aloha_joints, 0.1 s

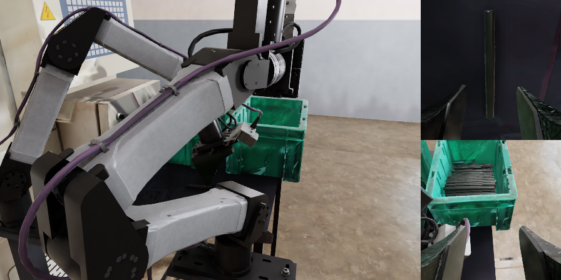R joints -24 17 38 -27 -20 -2, 209 -261 296, 99 -7 -9, -7 -100 -1, 50. L joints -50 119 88 -42 13 33, 261 -115 48, 2 -36 -93, -100 -7 1, 48. Camera -418 -317 424, 89 27 -37, 29 -96 -1
[-0.878, 2.079, 1.537, -0.734, 0.218, 0.582, 0.56, -0.415, 0.290, 0.670, -0.476, -0.344, -0.028, 0.57]

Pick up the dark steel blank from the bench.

[-0.881, 2.093, 1.523, -0.690, 0.213, 0.572, 0.55, -0.415, 0.290, 0.670, -0.478, -0.344, -0.028, 0.58]
